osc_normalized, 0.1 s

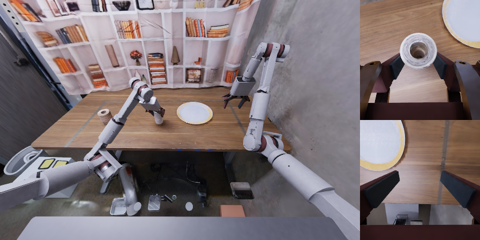R 687 -296 151, 21 1 -98, 1 -100 -1, 78. L 707 140 81, 47 -11 -88, -23 -97 0, 51. Base. Head 0 42. Camera 110 2 568, 75 0 -66, 0 -100 0

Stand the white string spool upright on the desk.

[0.000, 0.000, 0.000, 0.000, 0.000, 0.000, -1.00, 0.000, -0.004, -0.008, 0.000, 0.000, 0.000, 0.76, 0.000, 0.000, 0.000, 0.000, 0.000]
